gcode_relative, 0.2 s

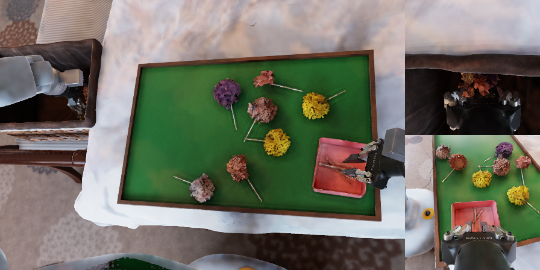R 364 -219 102, 3 55 -84, 100 -7 -1, 20. L 487 597 -60, 15 14 -98, -94 -28 -18, 82. Camera 177 -186 914, 23 34 -91, 23 -93 -28

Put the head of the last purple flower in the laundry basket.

T1 G91 G1 X8.3 Y16.0 Z28.5 A1.1 B-0.3 C0.2 S32.7
T2 G91 G1 X-1.4 Y-2.3 Z28.6 A1.1 B0.0 C-4.6 S82.2
